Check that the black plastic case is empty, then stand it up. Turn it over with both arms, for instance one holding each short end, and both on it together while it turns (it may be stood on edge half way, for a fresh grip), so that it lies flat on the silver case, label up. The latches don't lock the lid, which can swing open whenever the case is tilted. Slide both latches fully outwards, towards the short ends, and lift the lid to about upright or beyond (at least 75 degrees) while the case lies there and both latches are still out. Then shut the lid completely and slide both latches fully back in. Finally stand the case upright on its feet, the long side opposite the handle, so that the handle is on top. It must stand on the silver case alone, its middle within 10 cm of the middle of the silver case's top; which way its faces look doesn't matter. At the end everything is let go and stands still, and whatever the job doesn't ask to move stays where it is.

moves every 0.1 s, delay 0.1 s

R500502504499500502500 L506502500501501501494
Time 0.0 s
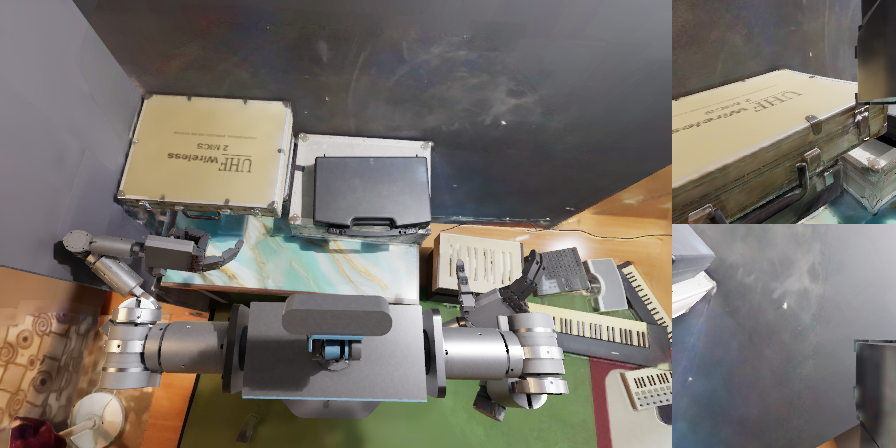C571 R615770316504537593400502504162e613766242 L393771343502538592594468511168e371760285

R501503508498501505500 L511504501502502502494
R501503508498502506500 L513505501502502502500
R501503509498502506500 L514506500502503503500e494503485
R501504509497501506500 L514505500503503503500e491502484
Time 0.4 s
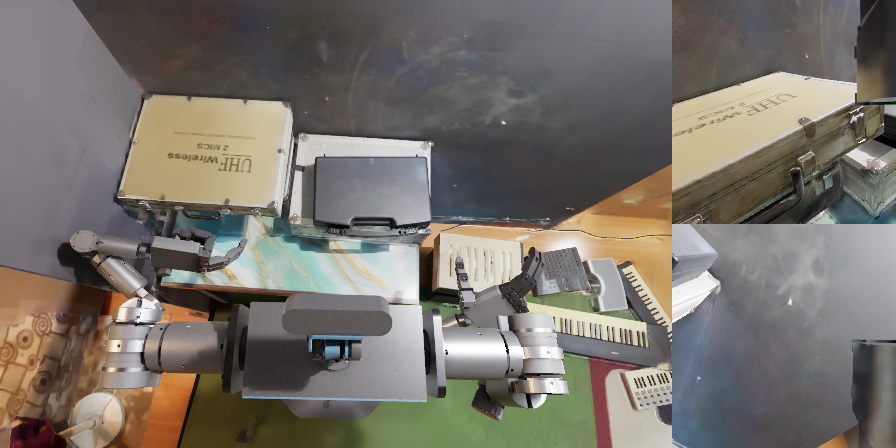C571 R615772319503540592400496505162e612766243 L398772344503534594595470508163e372762283

R500503508498501505500e494500496 L511505499502502502500
R500503508498501505495e492500496 L511505500502502502500
R501504508498502506495 L513505501502503502500
R501503508498502506500 L514506500502503502500
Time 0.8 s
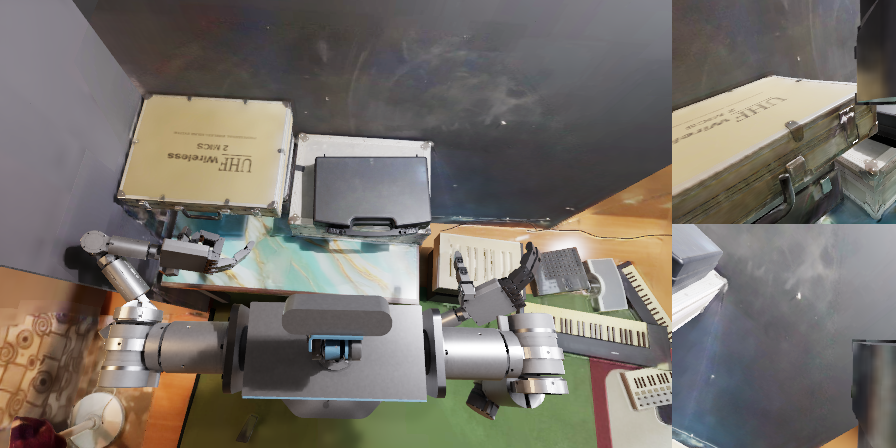C571 R615774323500543590401489506159e610766243 L403775344504531595596473505163e372763279

R501503509497501506500 L514505500503502502500e500502492
R501503509498501506500 L514505500502502503500e499502492
R501503508499501505500 L511506499501503503500
R501503508498501505500 L511505499502503502500
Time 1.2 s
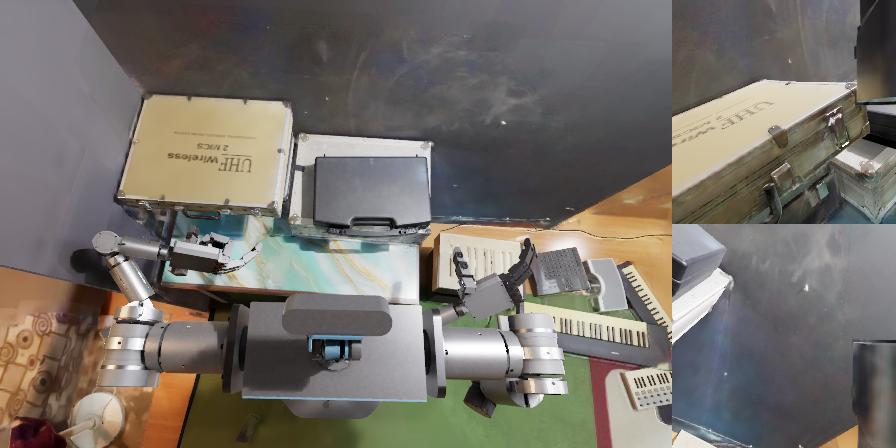C571 R614775327498547588402482507159e609766244 L408777344506528596597476501163e373764276

R501503508497501506500 L513505499503502502500
R501503508498501506500 L514505500503502502500
R501503509498501506500 L514505500502502502500
R501503509498502506500 L514504499502502502500
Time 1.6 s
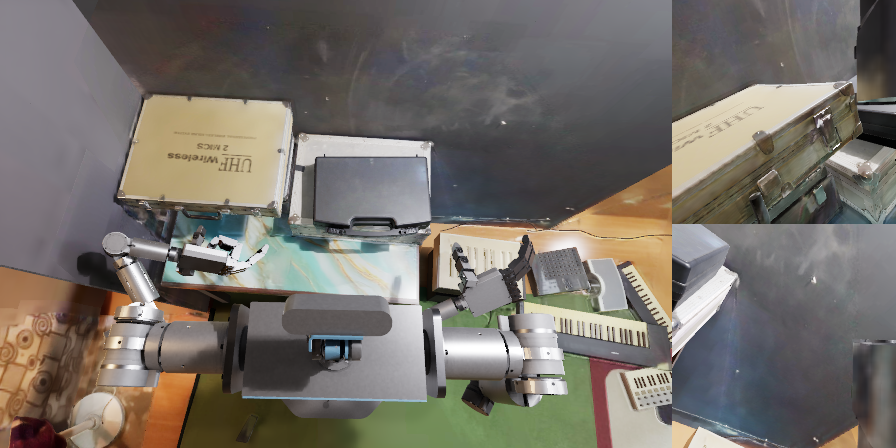C571 R614777330495550586404474510159e608767245 L413779344507524597598479498163e376765274

R501502507498501506500 L512504499502502502500
R500502507498501505494 L511504499502502502500
R501503508498501506494 L513504499503503503500
R501503509498501506500 L514505499503503503500
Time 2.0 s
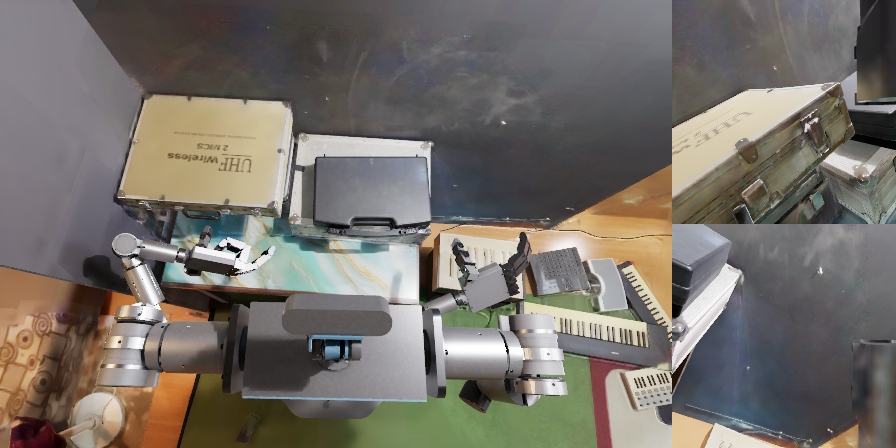C571 R614778333493553585406468512154e607767246 L418781344508520598598481495163e378766273

R501503508498501506500 L514505499503502502500
R500503508498501506500 L514505499503502502500
R501502506498501505500 L511504499502502502500
R501502507498501506500 L511504498502502502500
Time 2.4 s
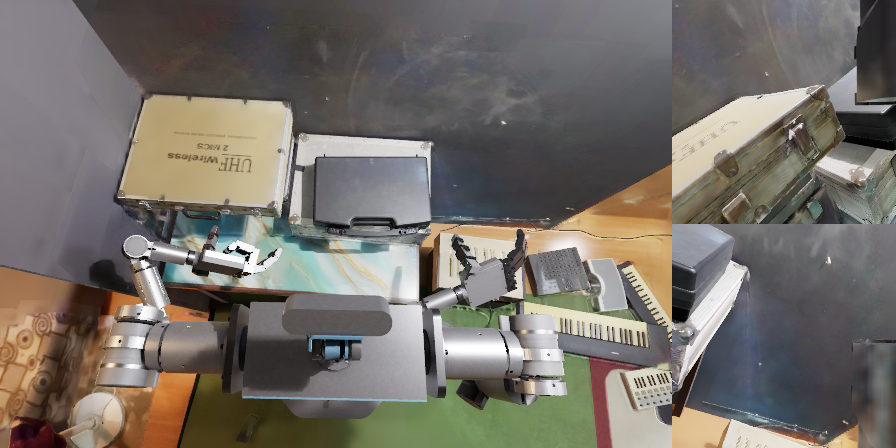C571 R614780336489555583409461514153e606767248 L423783344510516598599485492163e380767271

R501503508498501506500 L513504498502502502500
R501502508498501506500 L514505498502502502500
R501503509498501506500 L515505499503503503500
R501503509498501506500 L514505498503503503500
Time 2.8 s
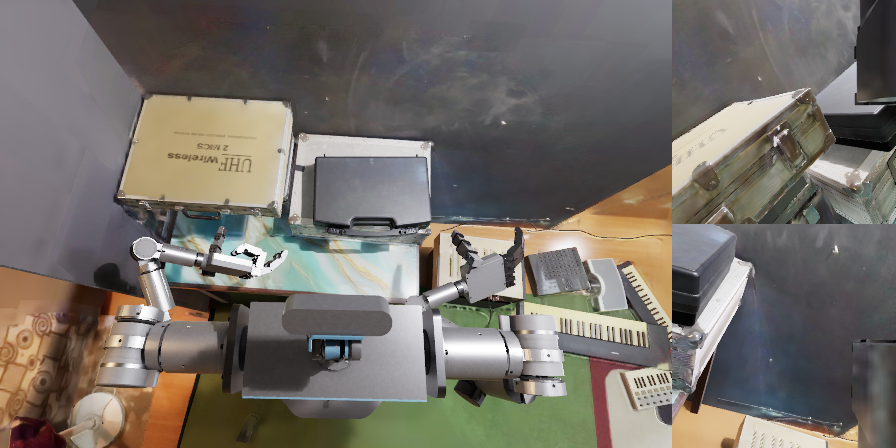C571 R614782340485558580412455516153e605767249 L428785344512513598599488490163e383768269

R501501506498501505500 L510503499502502502500
R501501506498501505494 L511503498502502502500
R500503507498501506494 L513503498503502502500
R500503508498501507500 L514504498503502502500
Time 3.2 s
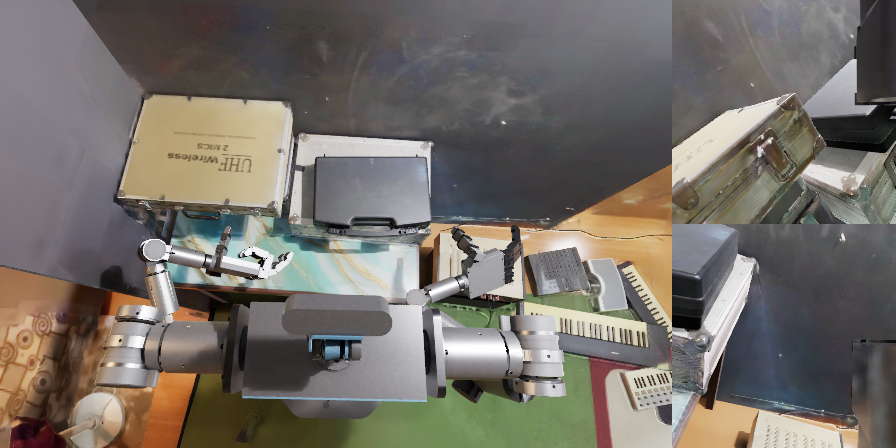C571 R614783343482560578416449519149e604767251 L433786344514509599599492487163e385769267

R501502508497500507500 L514504498503502502500
R501502508497500507500 L514504498503502502500
R501501505499501505500 L510503498502502502500
R501501505499501504500 L510503498502502502500
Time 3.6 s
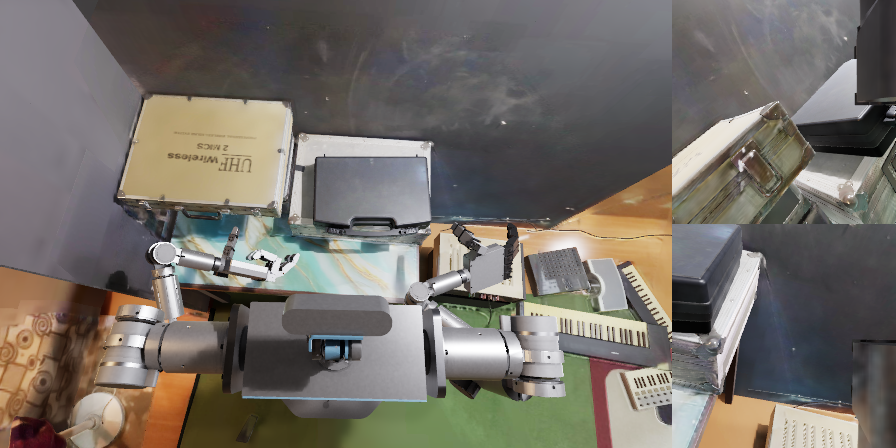C571 R614785346477561575421443522148e604767253 L439788343515505599599496485163e387769265

R501502507498501506500 L513504498503502502500
R501502508498501507500 L514504497504502502500
R501502508498500507500 L514504497504502503500
R501502508497500507500 L515504497503503503500
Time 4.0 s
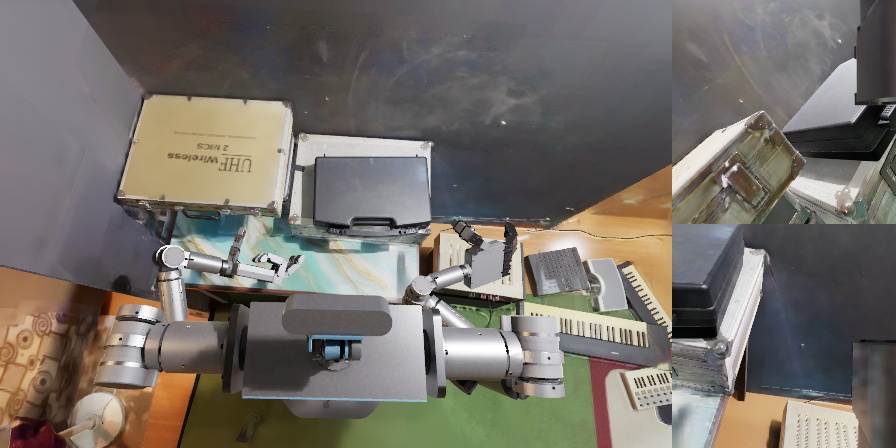C571 R614786349472562573426438524148e603768256 L443789342517500598598500483163e389769263

R501501505498501505500 L510502498
R500500505499501505494 L509502498502501501500
R500502506498500506494 L512503498503502502500
R501502507498500507500 L514504497503503502500
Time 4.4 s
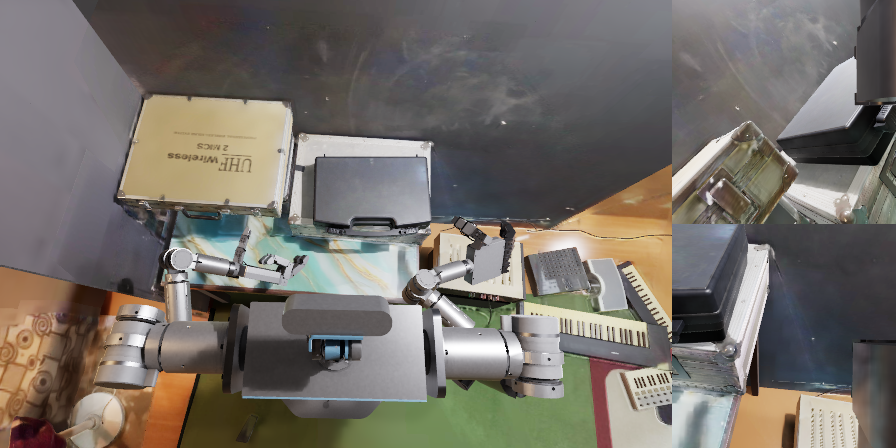C571 R614787351467563571431433527144e602767258 L448790342519496598598503481163e391770261

R501502508498501507500 L515504498504502503500
R500501507498501507500 L514503498504502503500
R500501507497500507500 L514502497503503502500
R501502507497500507500 L514503497503502502500
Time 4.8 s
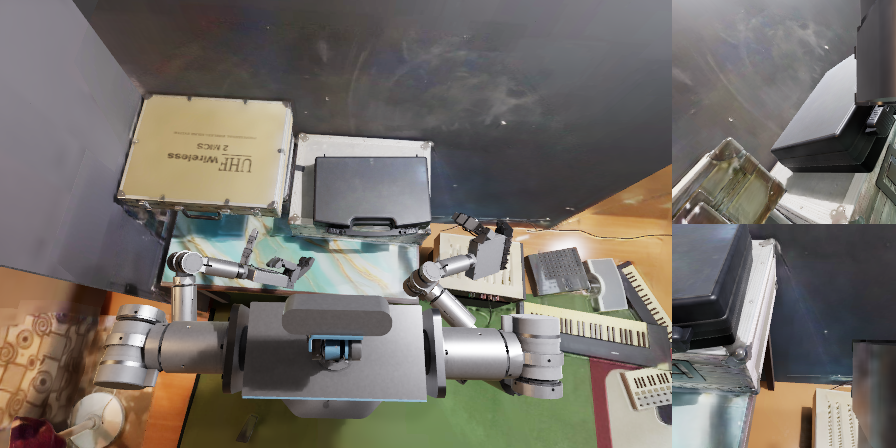C571 R613789354461562568438428530143e601767261 L454792341522492597597508478163e394770259

R500501507498500508500 L514503497504502502500
R500501507498500508500 L514504497504502502500
R501501506498501506500 L513503498503502502500
R501501506498501506494e505498511 L514502498503503503500
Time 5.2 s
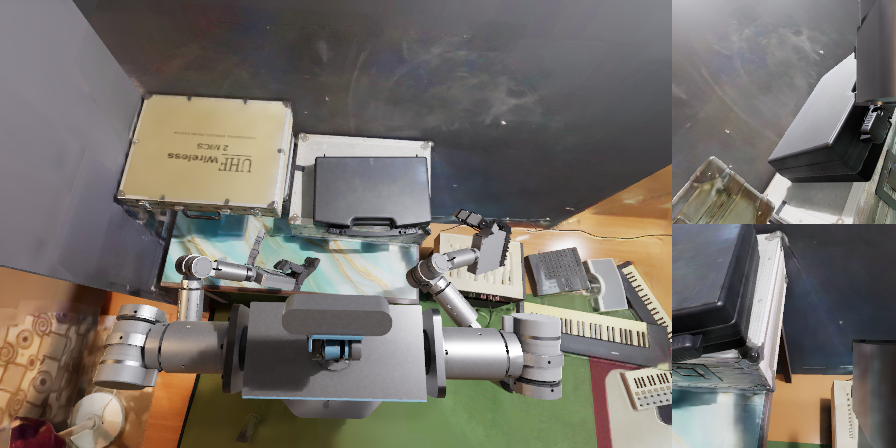C571 R613790357454561565445423534143e601767264 L459793341524487596597512477163e396769257

R500501506498500508494e506498511 L514503498504503503500e499499499
R500500507498500508500 L515503497504502502500e499499497
R500501507497500508500 L515503497504502503500
R501500505498500506500 L512502498504502502500
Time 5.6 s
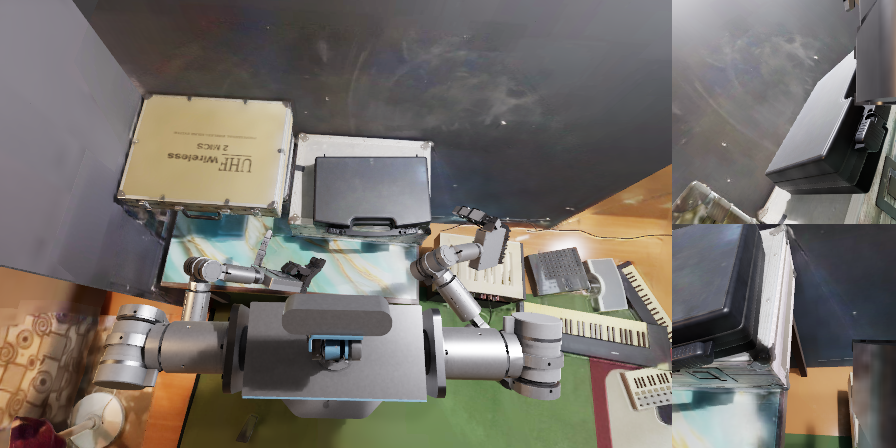C571 R613791359448559562453420537138e602766269 L465794340527482594595517476163e397769256

R500500505499500506500 L513502498504503502500
R499501505498500508500 L514503499504503503500
R499500505497500509500 L515502499504502503500
R500500506498500508500 L515502499504502503500
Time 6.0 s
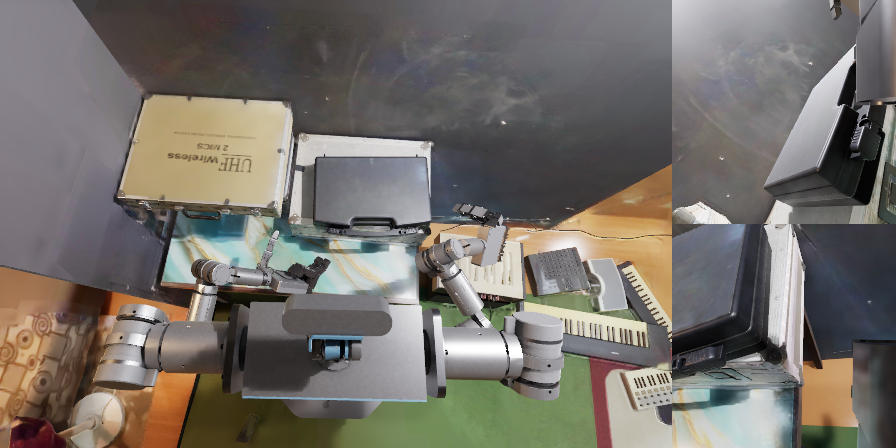C571 R612792361442556559461417540138e603766272 L470795340530477592594522474163e400769254

R501500505499500506500 L512501499503502502500
R500500504498500506494e506497509 L512501499504502502500
R499500504497500507494e507497511 L513502499505503502500
R500499505498500508500 L514503499504503503500
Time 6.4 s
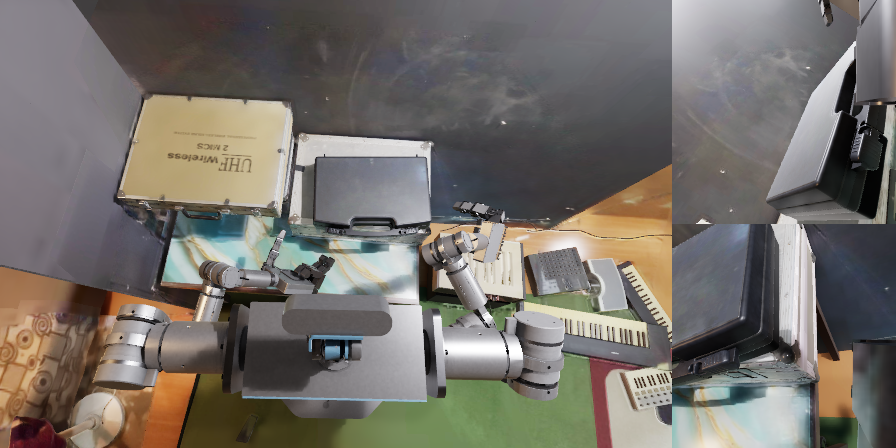C571 R611793363435552556469416544133e604764276 L475796340533472590593527474163e402768254

R500499506498500508500 L515502499504502503500
R500500504498500506500 L512500499503502502500
R500498504499500506500 L511501499503502502500e501500503
R499499504498500508500 L514502500505502503500
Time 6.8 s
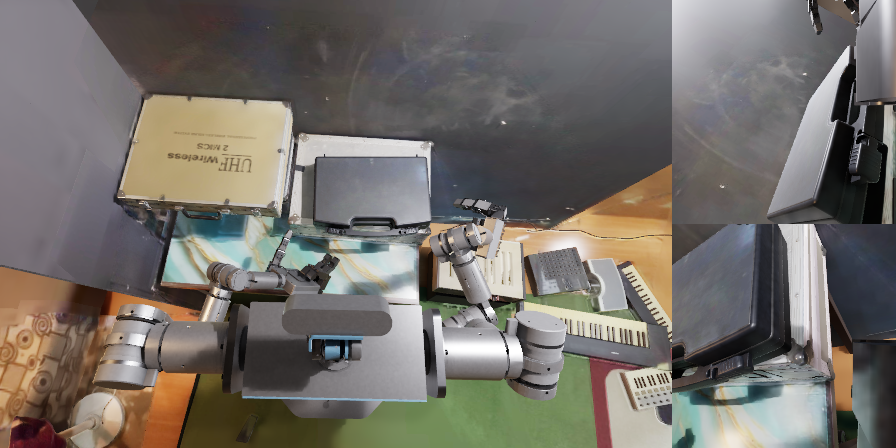C571 R611793365430548553477414546133e605763280 L480797340536468588591531474163e405768253

R499499504498500509500 L515502500505503503500
R499500504498500509500 L515501499505503503500
R500499503499500506500 L511501499503502502500
R500499503499500506494 L511501499503502502500
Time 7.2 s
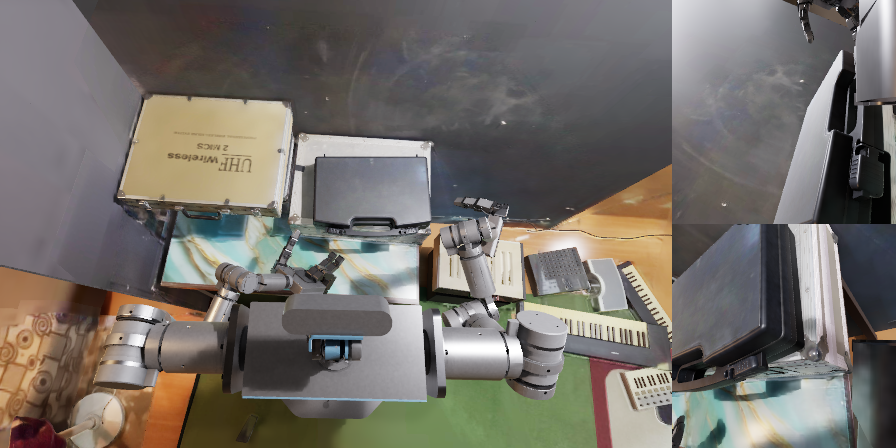C571 R610793366424541551487414550133e606762283 L486797340540464584589537474163e407768254

R499499503498500508494 L513501500505502503500
R499499503497500509500 L515501500505503503500
R499499503497500509500 L516502500505503503500
R500498503499500506500 L510501500503502502500
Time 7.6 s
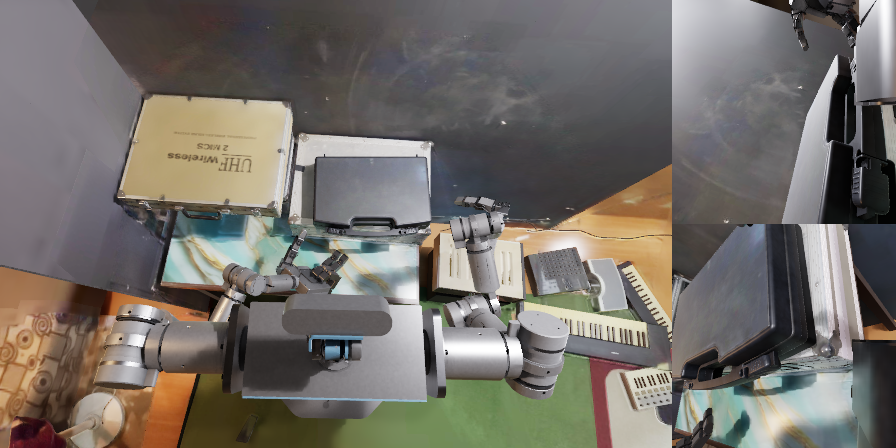C571 R609794367419534548497416554128e608760287 L492798341544459580587543474163e410767254

R500498503499500506500 L511501499503502502500
R499499502498500508500 L514501500505502503500
R499499502498500509500 L515501499505503504500
R499499503498499508500 L514500499505503504500
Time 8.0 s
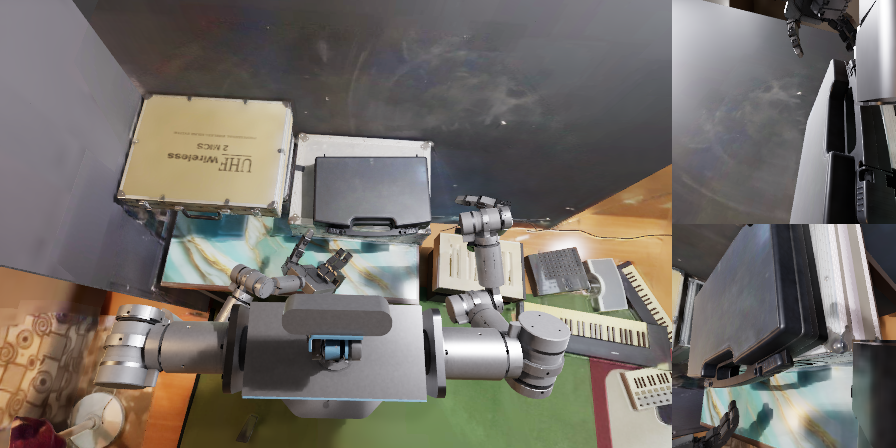C571 R609794367416528546503418556127e609759289 L496798341547456577585547475163e413766255

R500498502499500505500 L510500500504502502500
R500498502499500506494 L511501499504502502500
R499498501498500509494 L513501499505502503500
R499498502498500509500 L515500500505502503500
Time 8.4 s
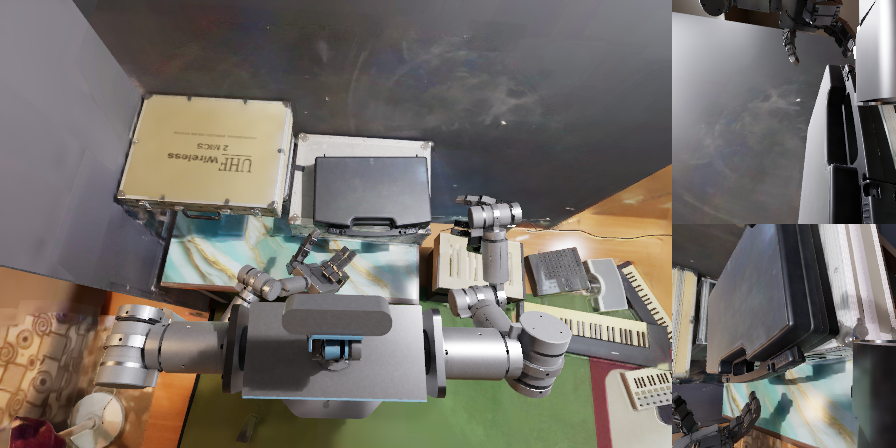C571 R608794367412521544511420559123e611757292 L500799342550453573582551476163e415766255

R499498502498499508500 L514500500505502503500
R500498501499500506500 L510500499503502502500
R500498501500501505500 L508501499503502502500
R499498501499500506500 L510501500504502503500
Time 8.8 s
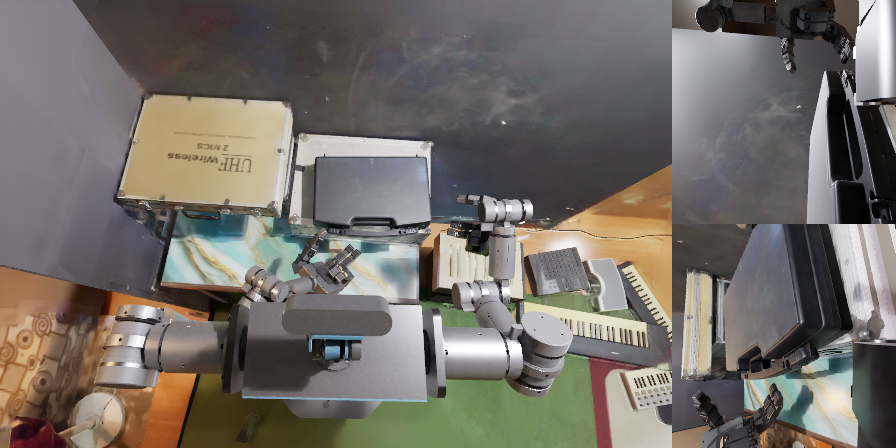C571 R607793367410513542518424562122e613756294 L505799342553450569580555478163e419765256

R499498501499500507500 L511500499504502503500e501499509
R499498502499500506500 L510499499503502502500e500500509
R500498501499500505500 L508500500503502502500
R500498501499500505500 L507501500503502502500
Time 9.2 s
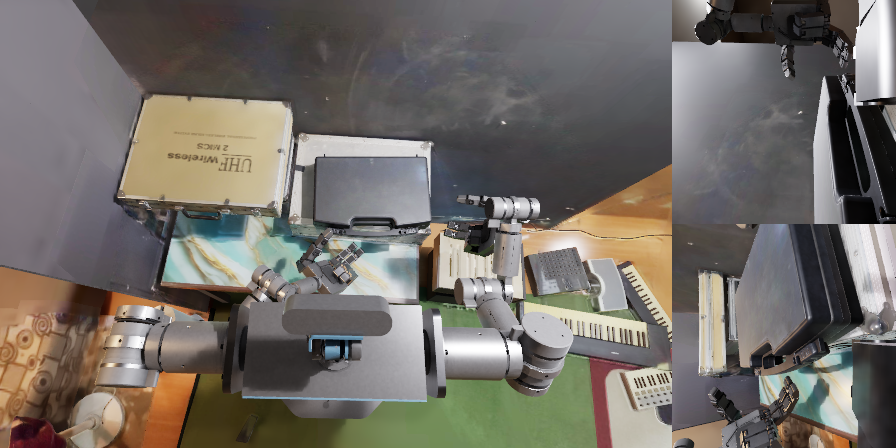C571 R607793367409506541524427564122e614755296 L509798342556449565578559479163e420764258

R500499501499500504500 L507500499503502502500
R500499502 L504500499
R493492506 L511494502
R485486510 L518488504
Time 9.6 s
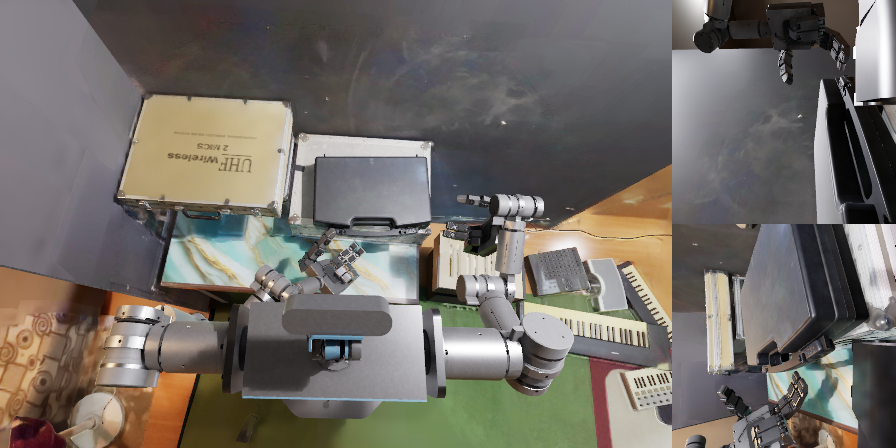C571 R606793367408504540526429566122e615753297 L512798342558448563577561480163e422763259

R489491507 L512492502e505497512
R497497503 L503498500e497501509
hold
hold
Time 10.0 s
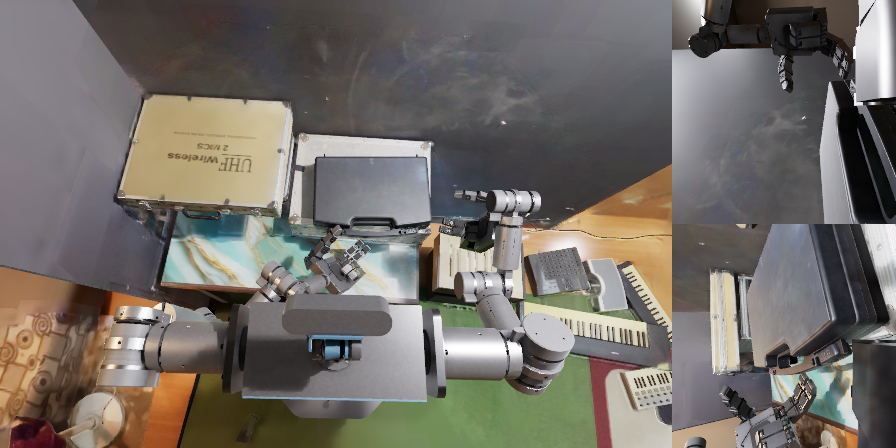C571 R603790370408503540526429565122e614752299 L516795343557447563577560480163e424762262

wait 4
R499500500500501501500 L500496505
R498500499 L500492509
R498500499 L499491511
R497500500501501501500 L499491511
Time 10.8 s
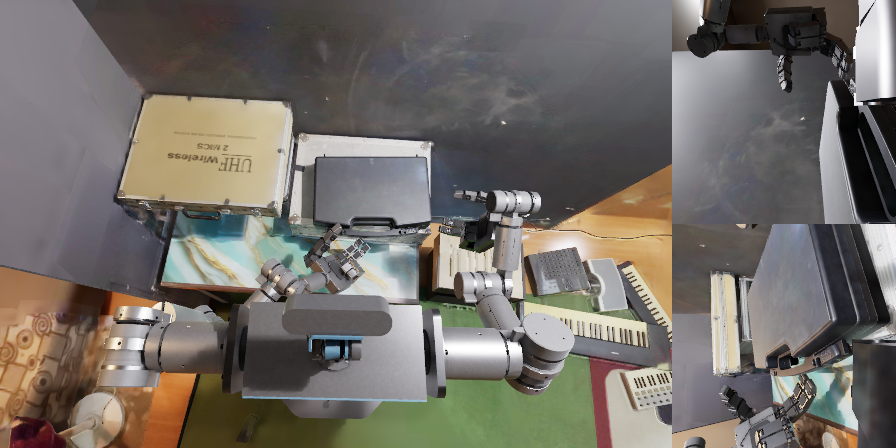C571 R603790370409502541527429565122e613752299 L516794345559448562576561479163e424762264

R497500499 L499491511e496499516
R497501499 L499492510e495499517
R497500500 L499489505
R497500501 L499487501
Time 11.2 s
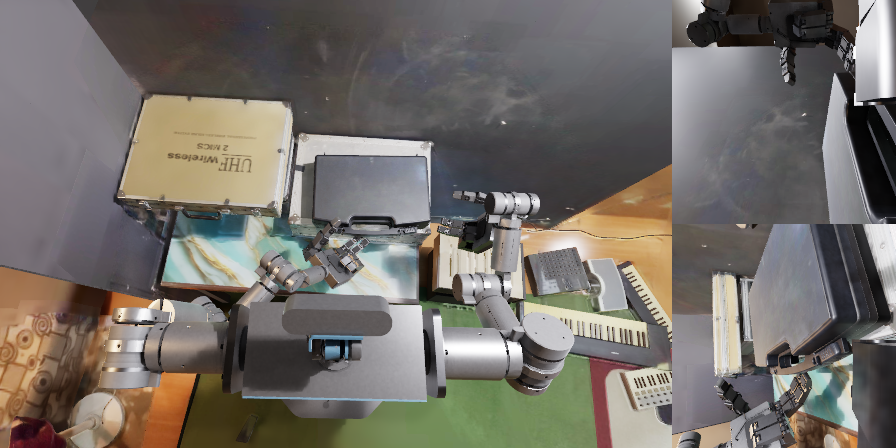C571 R601790369409501541528429564122e612753298 L515791349558449563576561479164e424761269

R497500501 L500485500
R496500501 L500486500e496499509
R496500501 L500485501e495499512
R496500501 L500484501
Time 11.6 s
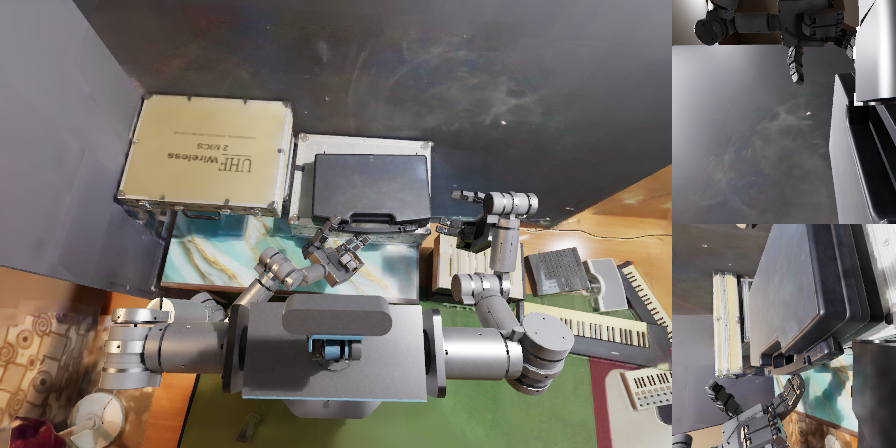C571 R600790370409501542529429564122e612753298 L515784349558449563576561479164e423761271

R498500501 L500491500
R496501501 L500491501500501500500
R494501502 L500488503
R493500502 L500485504
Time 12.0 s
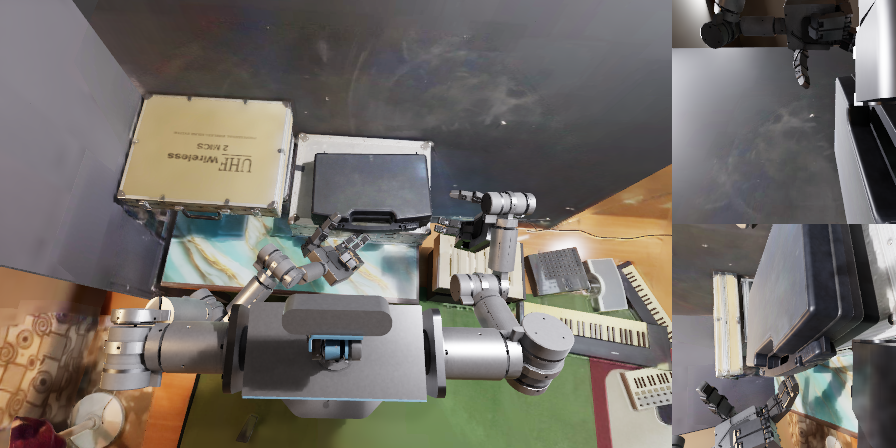C571 R599790370409501542529429564122e611753298 L515781349559449562576562478164e423761273

R493500502 L500485503501501500500e496497514
R493501502 L500485503e495497516
R494501501 L500487503
R494500501 L500489503
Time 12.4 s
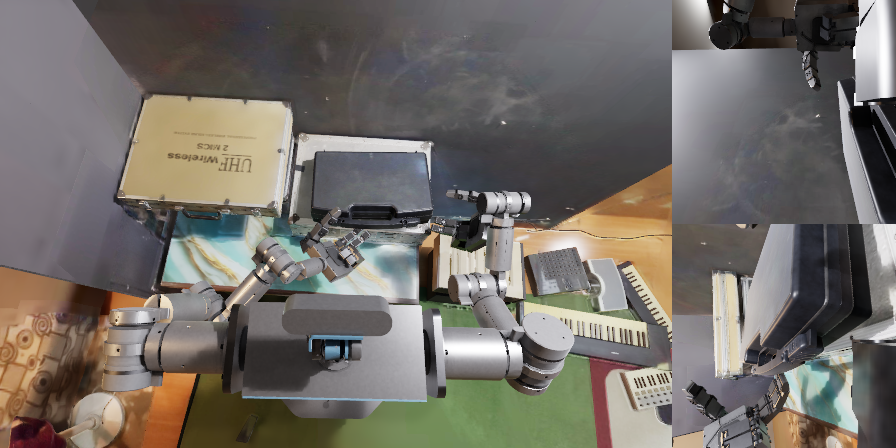C571 R596791371409501542529429564122e609753298 L514775351560449562576562478164e423759278

R492501503 L500487504
R490501503 L500485505500501499500e498495513
R490501502 L500486505e497495515
R491500503 L499487504
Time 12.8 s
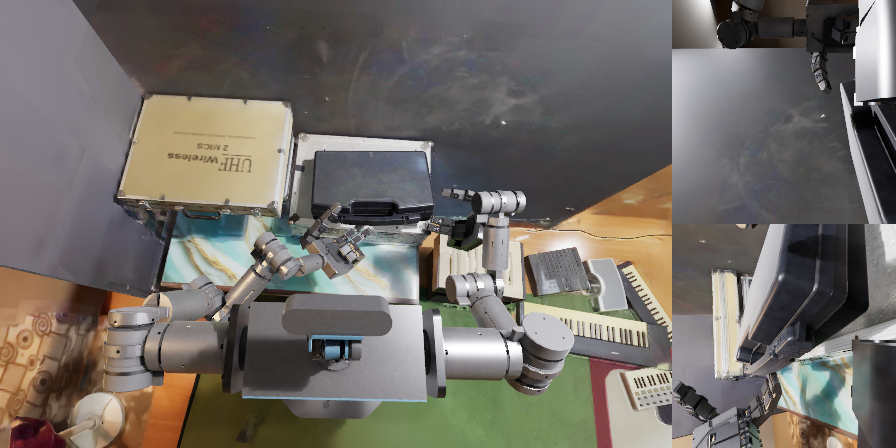C571 R592791372409501542529429564122e607753299 L514769353560449562576561477164e423758281

R489501503 L500493502
R487501504 L500497501
R486501503 Le496498507
R486501504 Le495498509
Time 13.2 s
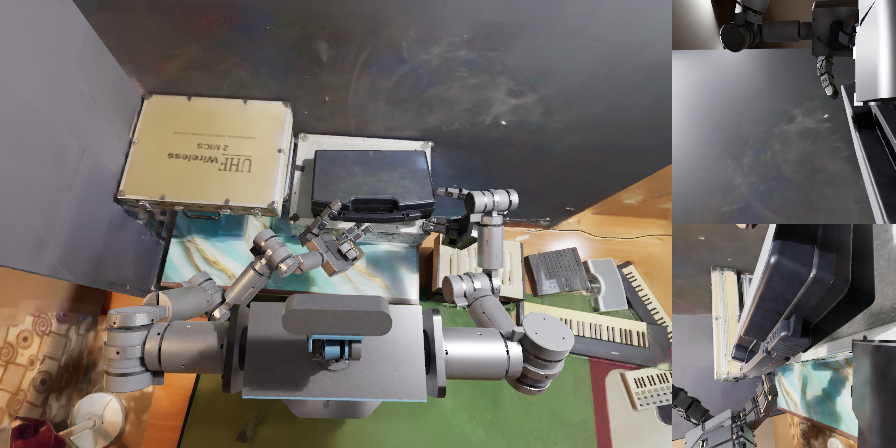C571 R588791373409501542529429564122e605752299 L514767353560448561576561477164e423757284

R487501504
R486501504
R486501504
R490504500502502500473e501505493
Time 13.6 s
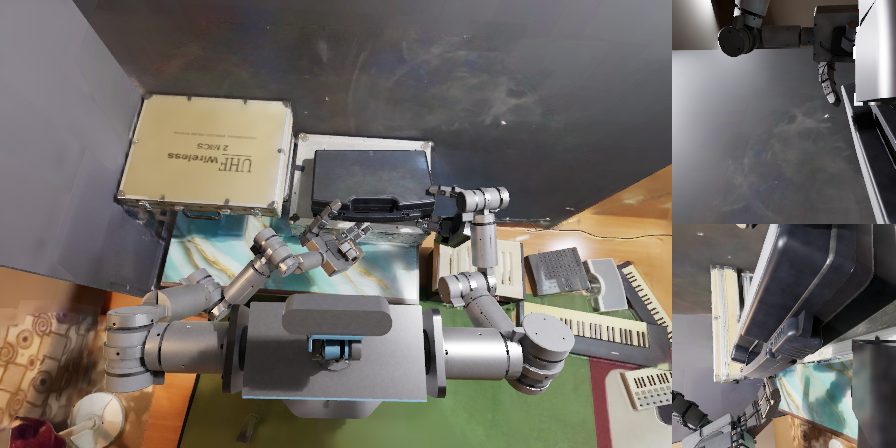C571 R582792376409501542529429564122e602752299 L514767353560448561576561477164e422756286

R495506498504503499473e502511486
R499508496504502498472 Le495497508
R499507496504502499478 Le495497509
R500507496503502499477
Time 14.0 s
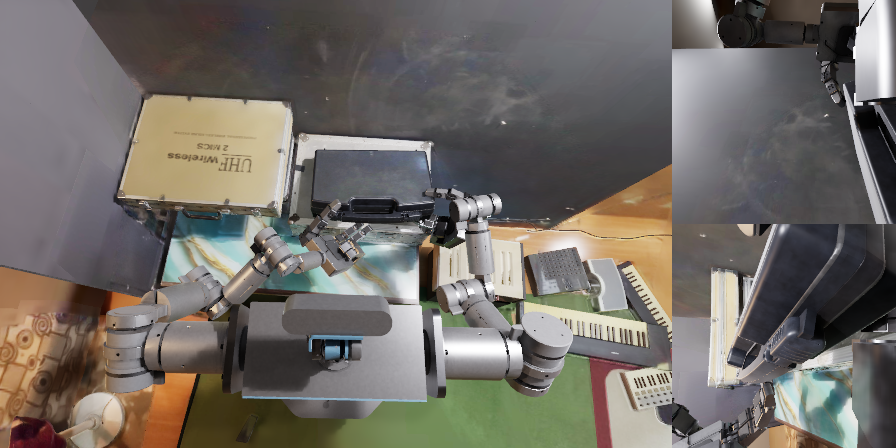C571 R580794375411500545530425559087e601755295 L514767353560448561576561477164e421756287

R500504497502501500483
R490493489496507501487 L489489502500501500500
R481484482490514501489 L476478505
R481485486492510501490e488496502 L479480506
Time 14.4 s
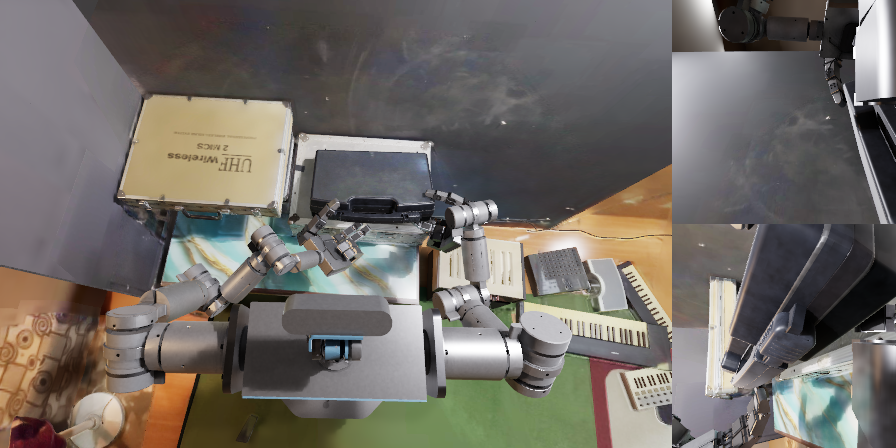C571 R578793372415502553535426558076e598757292 L512763353561448560575561476164e419756289

R486490493496505502490e499498502 L488489505501501500500
R492493494497505501490 L491491505e490496512
R491493495496505501490 L491491505e491495512
R490493495496505501490 L490490505501501501500
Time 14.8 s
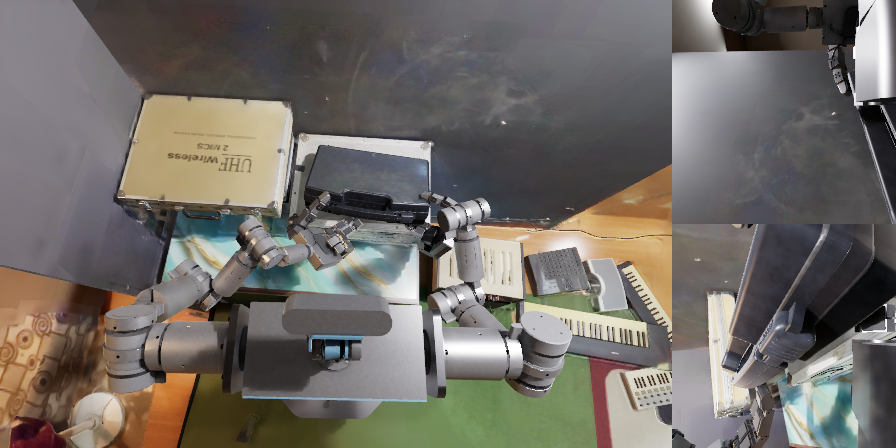C571 R573789368422505562542432559076e594755293 L506758356561448559575561476164e415755293

R493495496497504501490e501498502 L492492503
R493495496497504501490e504499502 L493493504
R493494496497506501490 L492492506500501500500
R491493497497506502490 L492491507
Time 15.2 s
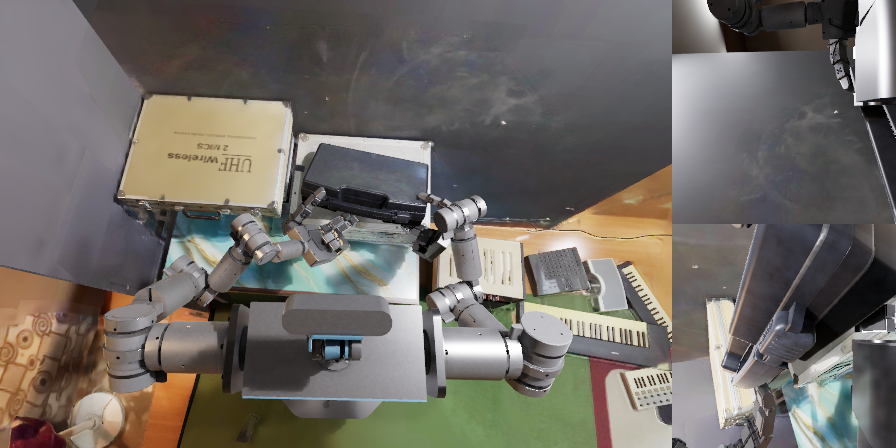C571 R569787366426507566547435560075e593754294 L502755357563448558575562475164e413754296

R491493497496505502490 L491490508
R491493496496505502490e500495505 L491490507501501500500
R493495497497504501490e505498504 L493492505
R494495498497504501490 L494493506
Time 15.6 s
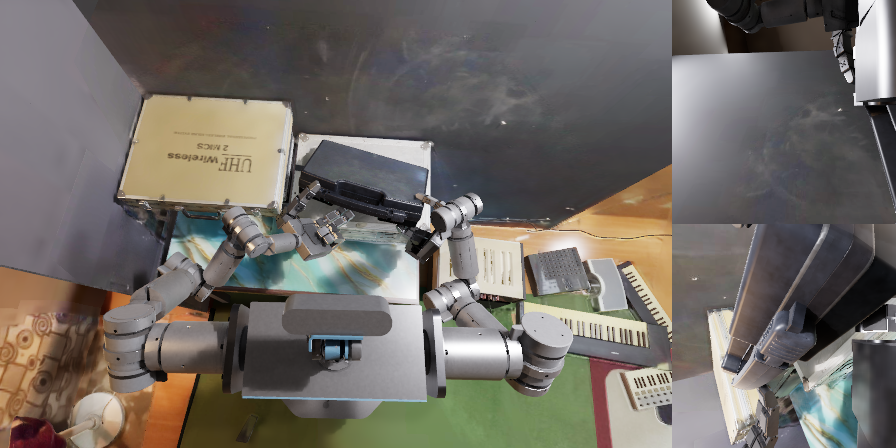C571 R566784365431509572554440559075e590752296 L499751361563448557574562475164e411753298

R492494498496505502490 L494492508
R491493498496506502490 L493490509
R491493498497506502490e501496504 L493490508500501500500
R490493497497505502490e505497505 L493490508
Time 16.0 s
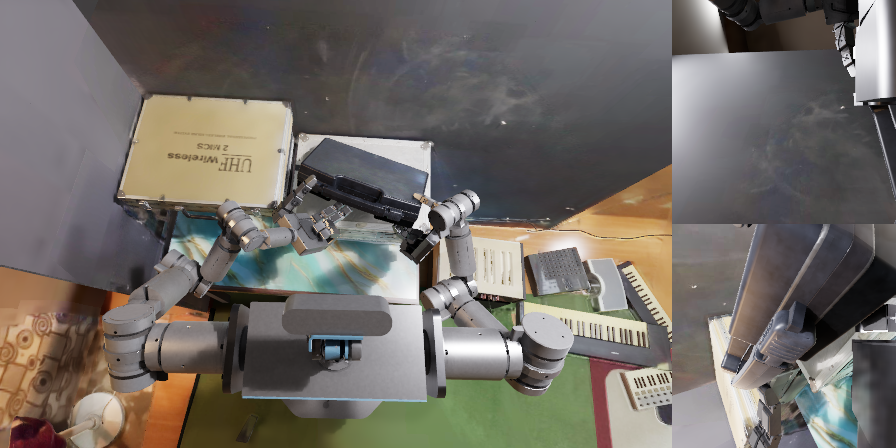C571 R562781364437512576559444558075e588750297 L496747364564447557574562475164e410751301

R495496498497503501490 L495492507
R494495499497504502490 L496492507501501500500
R492494499497506502490 L495491509
R491494499497505502490e502495505 L494491510
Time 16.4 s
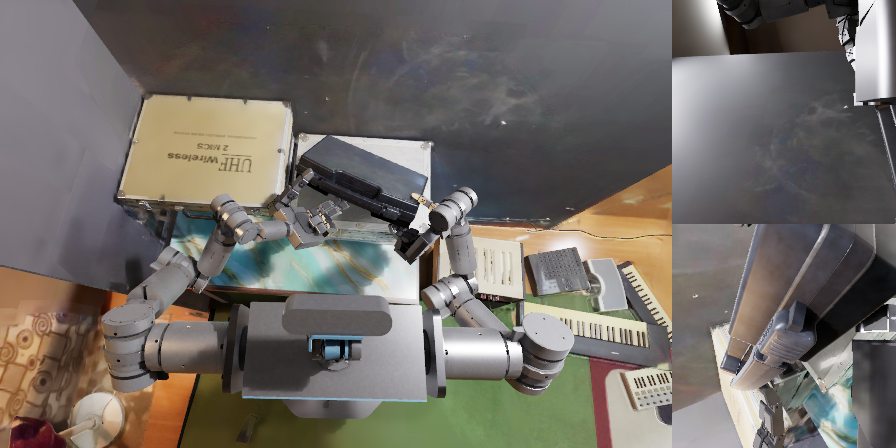C571 R559779363442514580565448556075e588749299 L494744367565447555574562474164e408749304

R491494499496505503490e506495506 L495490510
R494494500496506502490 L495490510500501500500
R495495500498504502490 L496493507
R493494498498504502490 L496493507501501500500
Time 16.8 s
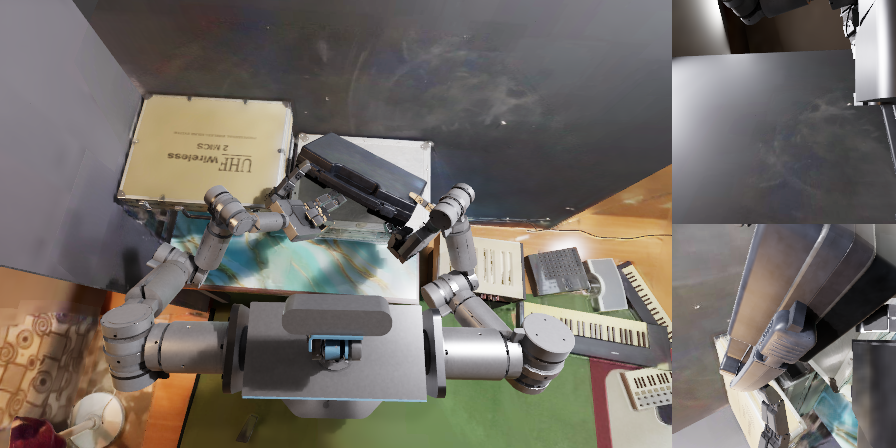C571 R556777363448517584571453553074e588746301 L492740371565447554573562473164e408746307

R490493497497506503490e503497504 L497490508
R489493497496506504490e506497504 L496489510501501500500
R492494497496506502490 L496489509
R492494497497506502490 L496491508501501500500
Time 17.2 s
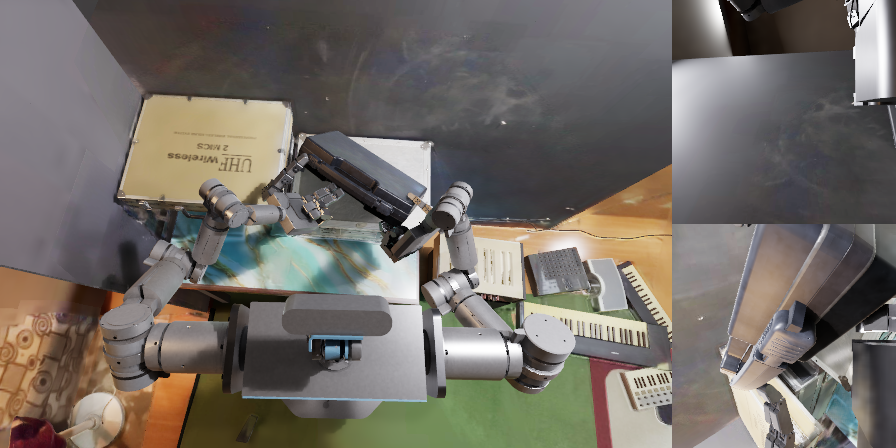C571 R553774362456519588577459548074e588745302 L490737374566446553573563473164e407744309

R486489494495509505490 L496486512502503500500
R479484491493514507490e493494502 L495479517502504500500
R475483492493514508490e495494502 L498477521503503500500
R479485495493514507490 L502478522503503500500
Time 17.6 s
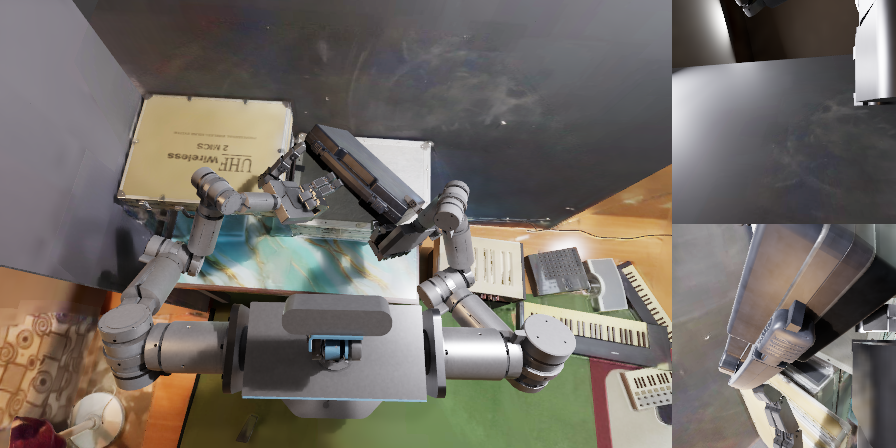C571 R547770359471525592588469536074e584743303 L489730380569445547571564471164e406739313

R483488497495511506490 L503483518502503500500
R488491499497508505490 L503490513501502500500
R490493500497507505490 L503492511501502499500
R491493500497506505490e507499504 L503492510501501499500
